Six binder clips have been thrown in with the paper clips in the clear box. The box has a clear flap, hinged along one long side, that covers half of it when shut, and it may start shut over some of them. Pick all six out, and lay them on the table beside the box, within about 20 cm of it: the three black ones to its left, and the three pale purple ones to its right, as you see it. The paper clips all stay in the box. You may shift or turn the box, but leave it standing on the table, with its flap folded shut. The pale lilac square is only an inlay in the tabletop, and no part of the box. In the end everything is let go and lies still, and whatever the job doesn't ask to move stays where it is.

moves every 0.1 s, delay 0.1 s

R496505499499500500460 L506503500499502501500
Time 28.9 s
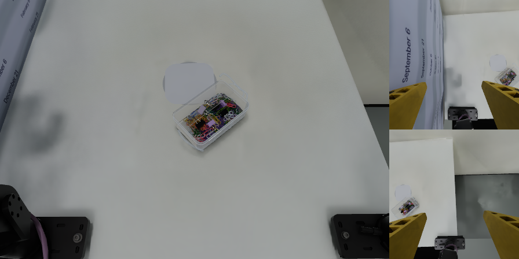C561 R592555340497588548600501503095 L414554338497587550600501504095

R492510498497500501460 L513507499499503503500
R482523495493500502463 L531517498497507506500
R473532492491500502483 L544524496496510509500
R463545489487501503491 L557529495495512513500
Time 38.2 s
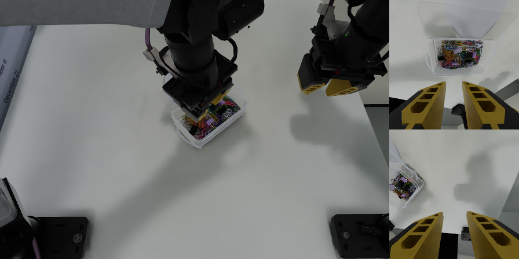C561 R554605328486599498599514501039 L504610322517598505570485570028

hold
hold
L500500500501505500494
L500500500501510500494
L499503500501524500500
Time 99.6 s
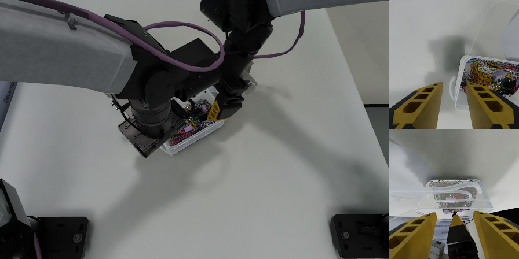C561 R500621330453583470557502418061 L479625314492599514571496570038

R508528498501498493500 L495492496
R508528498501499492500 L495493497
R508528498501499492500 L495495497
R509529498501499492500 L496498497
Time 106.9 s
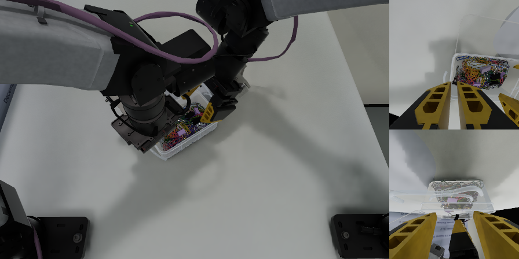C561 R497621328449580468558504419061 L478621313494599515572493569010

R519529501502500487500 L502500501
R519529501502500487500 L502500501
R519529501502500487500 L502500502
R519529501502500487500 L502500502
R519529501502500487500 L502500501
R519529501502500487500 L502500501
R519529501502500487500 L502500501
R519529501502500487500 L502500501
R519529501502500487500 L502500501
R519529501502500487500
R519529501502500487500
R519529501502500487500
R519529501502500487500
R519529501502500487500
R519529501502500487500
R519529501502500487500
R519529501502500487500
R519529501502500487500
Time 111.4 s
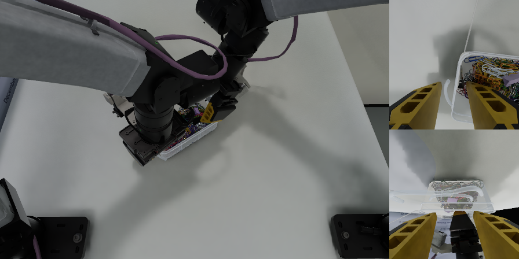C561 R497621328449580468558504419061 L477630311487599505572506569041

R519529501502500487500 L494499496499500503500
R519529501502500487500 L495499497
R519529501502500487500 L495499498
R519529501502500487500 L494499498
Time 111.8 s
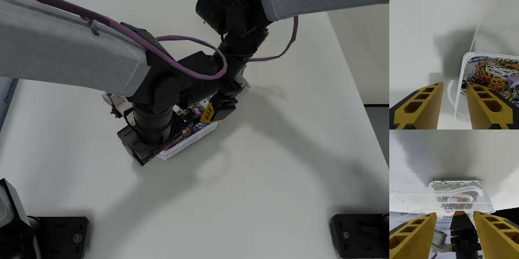C561 R497621328449580468558504419061 L477630310486599504572507569037

R519529501502500487500 L494497498
R519529501502500487500 L494496497
R519529501502500487500 L494493497
R519529501502500487500 L493491497
R519529501502500487500 L493488497500499501500
R519529501502500487500 L492486496501499500500
R519529501502500487500 L492484496
R519529501502500487500 L492484495501500500500
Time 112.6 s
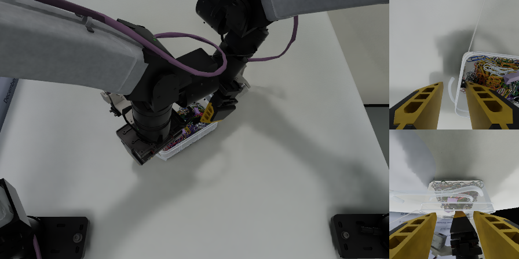C561 R497621328449580468558504419061 L477628310487599505572506569037

R519529501502500487500 L492487495501500500500
R519529501502500487500 L491487495
R519529501502500487500 L491490496
R519529501502500487500 L491493496
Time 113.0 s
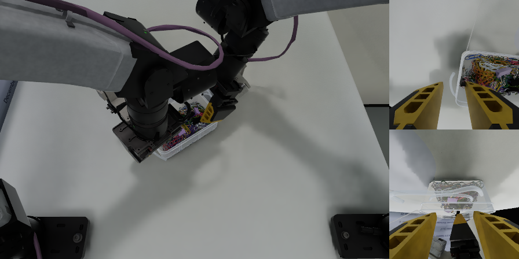C561 R497621328449580468558504419061 L477625310489599507572503570037

R519529501502500487500 L491495495
R519529501502500487500 L492495495
R519529501502500487500 L492495495
R519529501502500487500 L491496496
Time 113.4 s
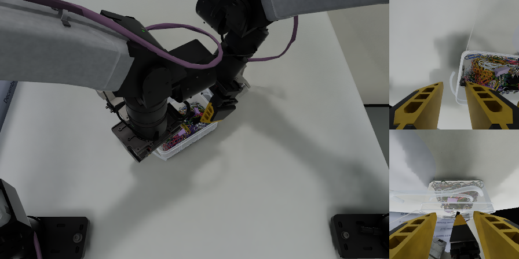C561 R497621328449580468558504419061 L477624310489599507572503570037

R519529501502500487500 L491498496
R519529501502500487500 L492500496499499503500
R519529501502500487500 L492501495498500503500
R519529501502500487500 L492501496498500503500
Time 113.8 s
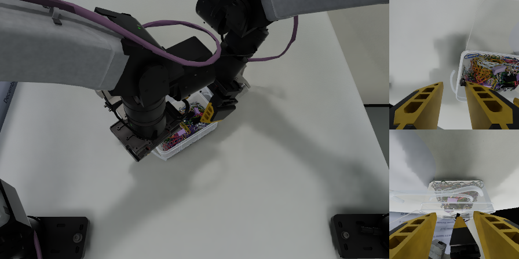C561 R497621328449580468558504419061 L477623310490599508572502570037

R519529501502500487500 L492501496498500503500
R519529501502500487500 L493501495498500503500
R519529501502500487500 L493501495498500503500
R519529501502500487500 L494501496499500503494
R519529501502500487500 L494501497499500503494
R520529502502500487500 L495501498499500502490
R521529502502500486500 L495502499500499502492
R521529502502500486500 L496501499500500501490
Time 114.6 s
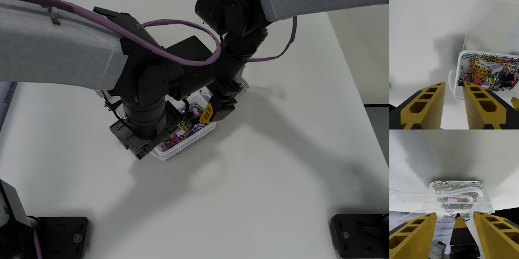C561 R496621328449580468558505419061 L477622310490599508572501570028

R522530502502500486500 L497500499500500501493
R522530502502500486500 L497499500501500500491
R522529502502500486500 L497499500501500500493
R522529502502500486500 L497499499
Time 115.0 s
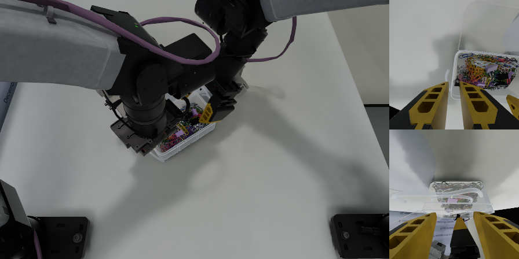C561 R496621328449580468558505419061 L478622311492599510572499570016

R522529502502501486500 L496500498
R522529502502500486500 L496502499500500502492
R522529502502500486500 L496502499500499502492
R522529502502501485500 L495502498
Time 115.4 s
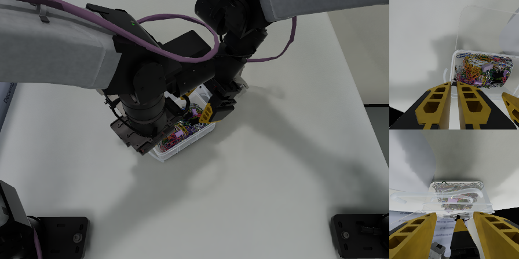C561 R496621328448579468558505419061 L478621311494599511572497570009

R522529502502501485500 L494502498
R522529502502501485500 L494501498
R522530502502501485500 L494501498
R522529502502501485500 L495501498
R522529502502501485500 L495501497
R522529502502501485500 L495501497
R522529502502501485500 L494501498
R522529503502501485500 L494501498
R522529502502501485500 L494501498
R522529502502501485500 L495501498
R522529502502501485500 L495501498
R516527502502500489500 L497501499500500501500
R510524501501500493500 L499500501501500500500
R507519501501500495500 L500492502503500497500
R505513500500500497500 L502484503505500494500
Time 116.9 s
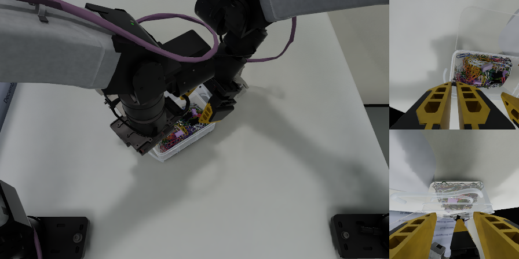C561 R496621328448579468558505419061 L478621311494599511571497570008

R506501500500500496465 L491474513506511490500
R506489500501499495465 L481469524507522487500
R503481499509482497482 L470477540508536483500
R497471499518465500500 L470485552510549478500
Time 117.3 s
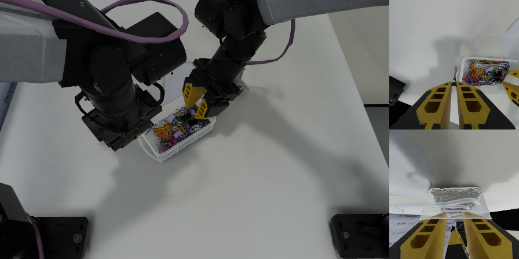C561 R497623328451581467559503419027 L467614312497599512576495565008

R488471498525450503500 L471498557512559477500
R484476489527441503500 L475504562516566474500
R487484485527436501500 L486516560519559475500
R492488486528435501500 L491529558520549478500
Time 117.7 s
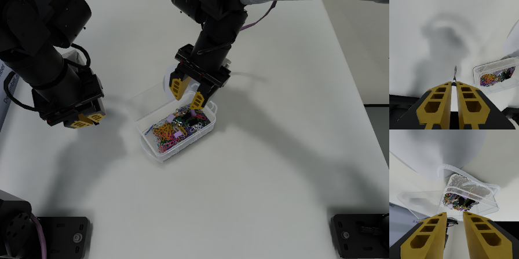C561 R492618330464588469587520455027 L450614319514599504592485536008

R495490491528435501500 L503535550522536483500
R494490494529434502500 L513532546524525487500
R489490496530433502500 L518519546525516490500
R486490497530433503500 L515511548524509491500
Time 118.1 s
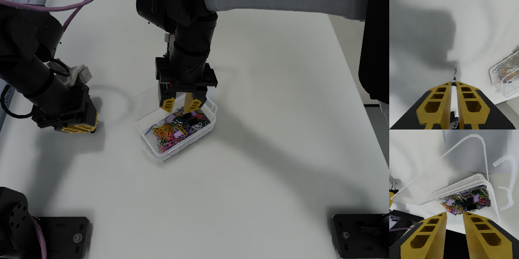C561 R489619326481595476595524521027 L445627320527596496596474509008

R484490498528438503500 L514503548522506492500
R482490501526442504500 L511502544520504494500
R484488504521455505500 L510501541518503495500
R488488504516466505500 L508500539518502496500
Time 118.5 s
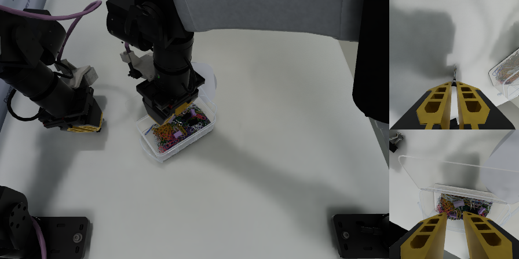C561 R485620324490599492565512575027 L447629322530595498595470504008

R492486504511479504500 L507500538517502496500
R493482504507488505500 L507500538517502496500
R491479502505493506500 L507500536516501497500
R492479500503495506500 L506500535515501497500
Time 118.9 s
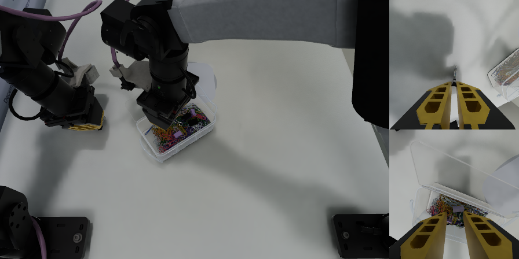C561 R485622325493600498549505587027 L447629323531595500595469502008

R493479499502496506500 L505499533515501497500
R493479498502497505500 L504499532514500498500
R493479498502498505500 L503498530513500499500
R494481498501498505500 L503498528513500499500
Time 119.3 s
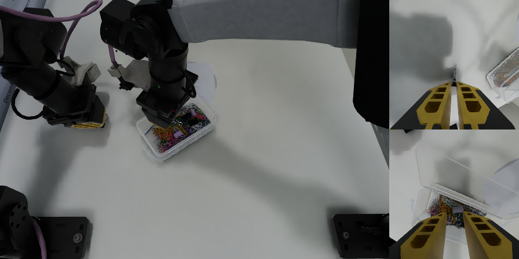C561 R485621325492600499546504589027 L448629324533594502594467501007

R495485500501499504500 L503498528513500499500
R497492501 L503498528513500499500
R498498501 L502498528513500499500
L502498528513500499500
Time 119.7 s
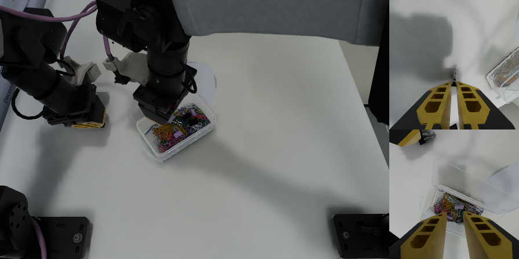C561 R483617325488599501545504589027 L448629324533594502594467501007

L502498528513500499500
L502498528513500499500
R500502500 L503498528513500499500
R501502499 L503498528513500499500
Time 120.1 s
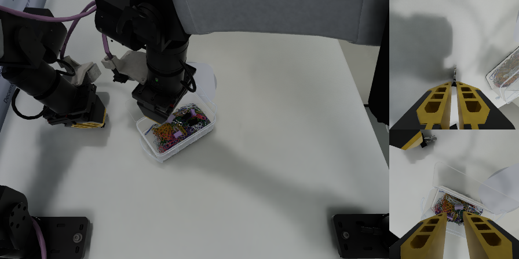C561 R483617325487599502545504589027 L448629325533594502594467501007

R501502500 L503498528513500499500
R505507503501501492500 L502498528513500499532
R510511506503502484500 L502498527512500499532
R510517505503502484500 L502497527512500499519
R513527500501501484500 L503494525512500499500
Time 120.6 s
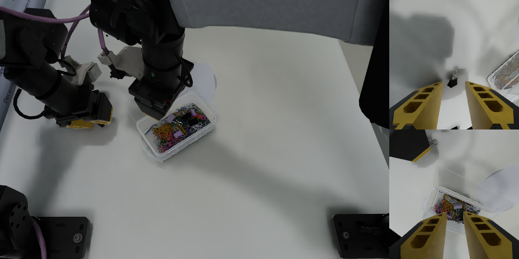C561 R482615327490599503545502589027 L448630326532595503595467500038

R517530496498501486500 L502487521510500499500
R513528497498501489500 L501480517508500499500
R510525499499502491500 L498463514507500499500
R509524499499501492500 L497447514507500499500
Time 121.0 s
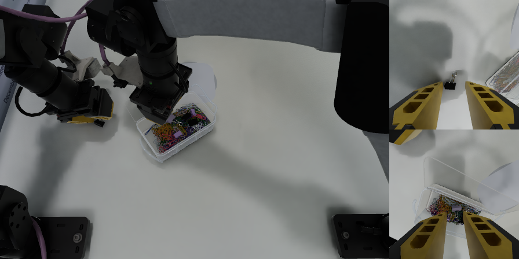C561 R484620326498600502545499589027 L448629329533594508595467499038

R509524499499501492500 L496448510505501499500
R509523499499501492500 L496459505
R508521499499501493500 L497478498
R508517499500501493500 L499488496
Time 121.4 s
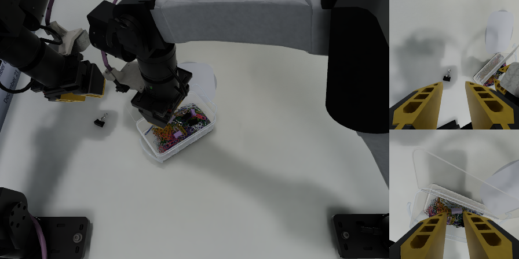C561 R484623326501600501545499589027 L447616332533594513594467496038

R507515500500501494491 L499491500
R507514500500501494491 L500490505503499499500
R507514500500501494492 L500490507504499499500
R507514500500501494500 L500490508505499499500
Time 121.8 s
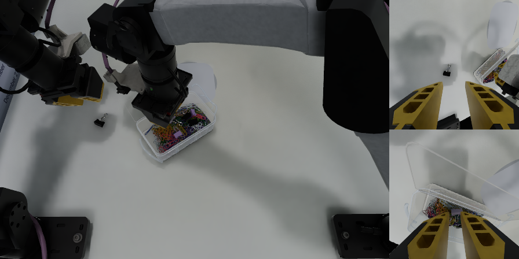C561 R485623326502600500545499589017 L447616330532594509595468497038

R506511500501501495500 L500490508504499499500
R505508499501501497500 L500493506503499499500
R504502500 L501496504
R503497500501501500500
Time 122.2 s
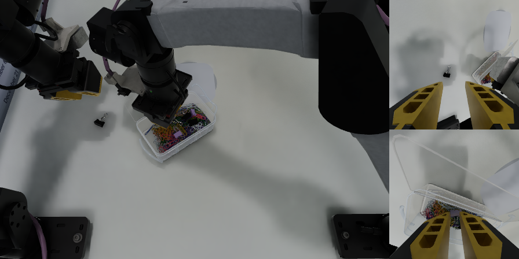C561 R485624326504600501545497589015 L447613332533594512595468497038

R501486501502501502500
R500476502503500505500
R500473502504500506500
R499469502504500506500
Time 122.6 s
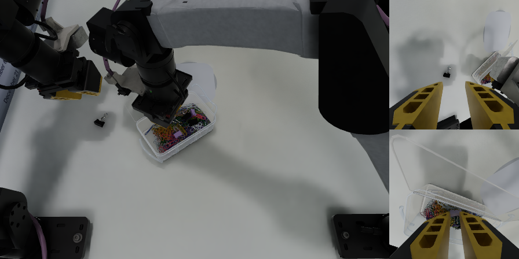C561 R485624326504600502546497589015 L446613332533594512595468497038

R498471502504500506500
R498475502503500506500
R498478502503500505500
R498479501503500505500
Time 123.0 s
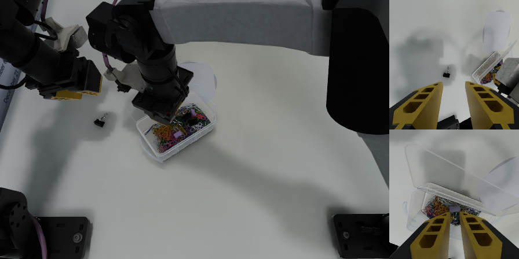C561 R485622327503600503546496589015 L447613332533594512594467497038

R498478502503500505500
R498479501502500505500
R498481501502500505500
R499488500501500503500
R500498499
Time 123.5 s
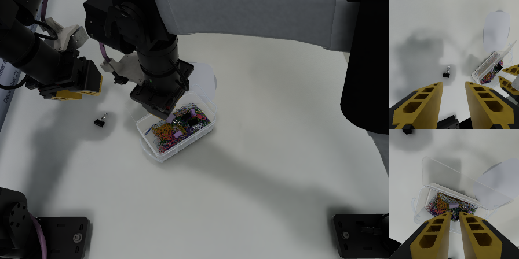C561 R485616327498600506546495589015 L447613332533594512594467497038

R501504499
R501505499
R500504500
R499504500
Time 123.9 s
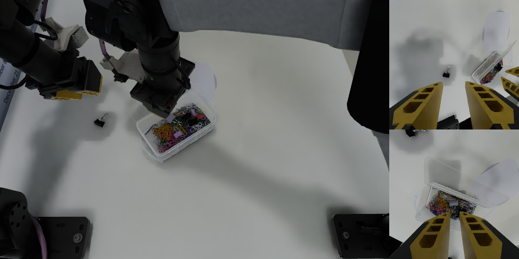C561 R485616327498600506546495589015 L447613332533594512594467497038

R499504500
R499504500
R499503500
R499504500
R499503500
R500503500
R500503500
R500503500
R500503500
R500503500
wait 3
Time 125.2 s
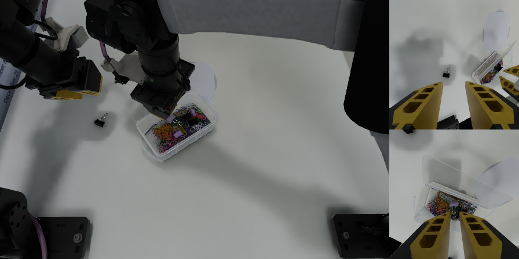C561 R485617327499600506546495589015 L447613332533594512594467497038

hold
R499500500500501503511
R498502499500503506511
R498505497501506512507
R494501495502509519500
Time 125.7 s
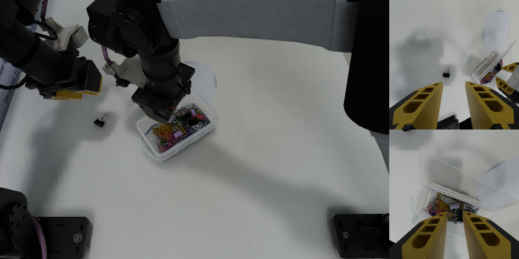C561 R486620326499600505546496588025 L447613332533594512594467497038

R490490499503509522500
R482481505505508523500
R481479511506506518500
R488483512506505511500
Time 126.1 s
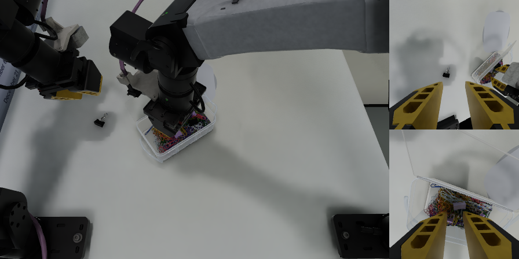C561 R487624323488599505552502585026 L447613332533594512594467497038

R493484510505504507500
R497485508504503505500
R499486506503502505500
R500486505503502504500
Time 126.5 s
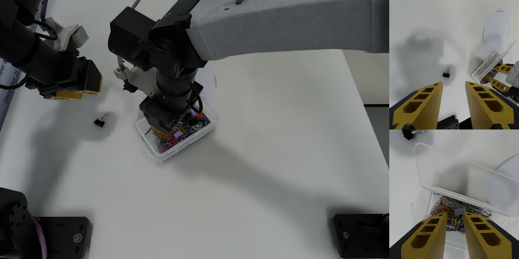C561 R484624324483598507554503584026 L447613332533594512594467497038

R500486505503502504500
R499484505503502504500
R499485505503502504500
R499490504502501503500
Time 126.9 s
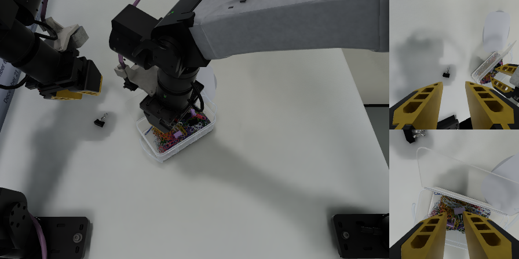C561 R484622325481598508555503584026 L447613332533594512594467497038

R501496503
R501502501
R501503500
R500502499
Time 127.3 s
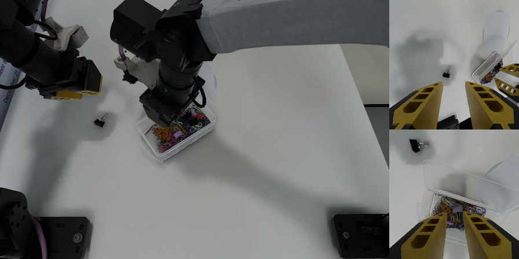C561 R484620326479597510555503583026 L447613332533594512594467497038

R500502500
R500502500
R500502500
R500502499
R500502499
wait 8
R502506502501501498500
R503510504502501496500
R504513504501501496500
R504517502499501495500
